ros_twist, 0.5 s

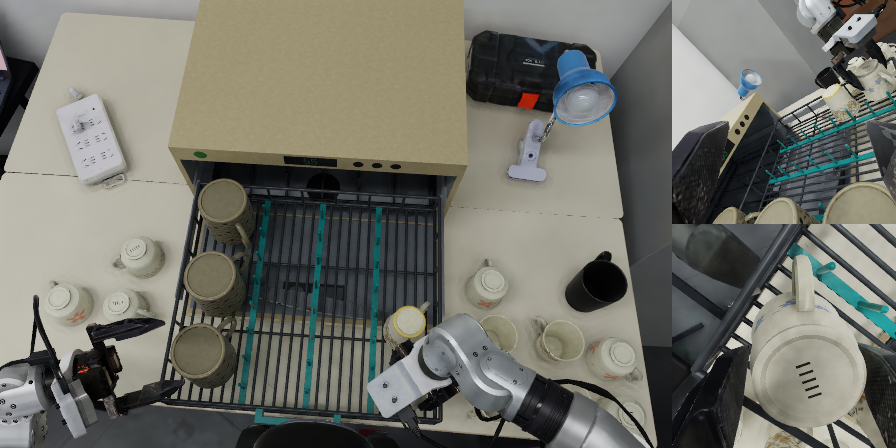R 188 -114 152, -16 21 -97, 80 60 0, 59. L 180 189 298, 29 -96 3, -71 -23 -66, 77. Camera 78 -20 958, 40 3 -92, 7 -100 0

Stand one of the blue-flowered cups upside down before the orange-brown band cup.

right_twist: {linear: {x: 0.000, y: -0.001, z: -0.026}, angular: {x: 0.00, y: 0.00, z: 0.00}}
right_gripper: {position: 0.039}
left_twist: {linear: {x: 0.000, y: 0.000, z: 0.000}, angular: {x: 0.00, y: 0.00, z: 0.00}}
left_gripper: {position: 0.076}
